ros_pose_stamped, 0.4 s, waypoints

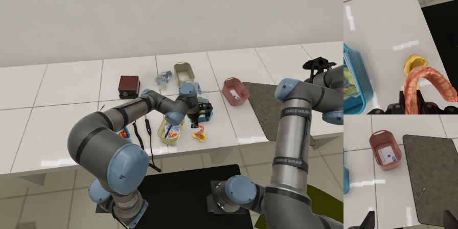R 371 -542 408, 46 0 -89, 0 -100 0, 88. L 361 -145 131, -2 -26 -97, -98 17 -2, 18. Camera -159 9 1040, 54 -1 -84, 0 -100 1
right_pose: {position: {x: 0.3706, y: -0.5417, z: 0.4075}, orientation: {x: 0.972, y: -0.001, z: 0.236, w: 0.001}}
right_gripper: {position: 0.0876}
left_pose: {position: {x: 0.3613, y: -0.1451, z: 0.1311}, orientation: {x: 0.637, y: -0.760, z: 0.093, w: 0.093}}
left_gripper: {position: 0.0179}

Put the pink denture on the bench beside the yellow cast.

right_pose: {position: {x: 0.3703, y: -0.5423, z: 0.4075}, orientation: {x: 0.972, y: -0.001, z: 0.236, w: 0.001}}
left_pose: {position: {x: 0.3688, y: -0.2482, z: 0.0820}, orientation: {x: 0.779, y: -0.612, z: 0.109, w: 0.081}}
left_gripper: {position: 0.0000}
